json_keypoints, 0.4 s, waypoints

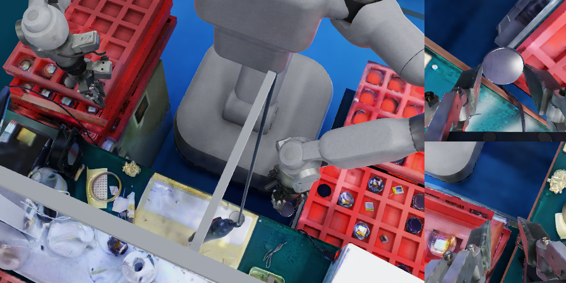R 301 -324 154, 0 25 -97, 86 49 13, 31. L 346 247 22, 10 7 -99, -65 76 -1, 43. Camera 736 191 1313, -35 -15 -92, -40 92 0
{"right": {"points": [300.3, -354.1, 270.6, 278.7, -336.5, 151.1, 323.0, -311.5, 157.8]}, "left": {"points": [333.8, 238.5, 141.0, 325.5, 271.4, 21.6, 366.6, 223.1, 22.4]}}

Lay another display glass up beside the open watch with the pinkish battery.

{"right": {"points": [300.2, -353.9, 270.5, 278.5, -336.4, 151.0, 323.0, -311.3, 157.7]}, "left": {"points": [278.2, 377.5, 71.1, 263.8, 405.8, -48.1, 310.0, 371.8, -48.0]}}
